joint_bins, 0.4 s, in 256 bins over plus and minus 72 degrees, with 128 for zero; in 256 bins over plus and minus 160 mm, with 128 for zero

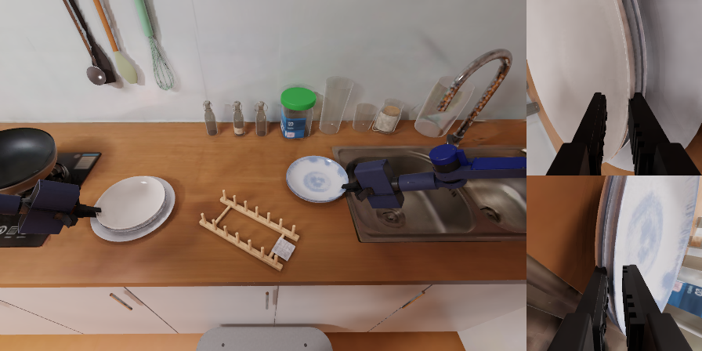R joints -2 57 -36 -79 -8 -10 7, 568 -269 47, 42 66 -62, 35 52 78, 8. L joints -30 10 72 -99 22 -31 7, 467 498 59, 37 -60 -71, -40 59 -70, 12. Base. Head 0 47. Camera 46 -2 672, 68 0 -73, 0 -100 0

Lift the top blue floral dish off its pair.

128 128 128 128 127 128 127 0 118 119 130 128 146 120 115 35 128 128 128 128 128
